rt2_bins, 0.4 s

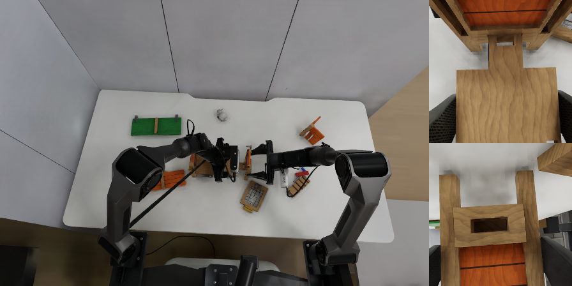R 295 -94 75, 3 85 -52, -100 4 1, 80. L 297 -14 49, -1 -51 -86, -100 2 0, 80. Camera -32 36 968, 42 1 -91, 4 -100 1

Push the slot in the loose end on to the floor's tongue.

0 128 138 127 132 128 130 80 128 128 128 128 128 128 78
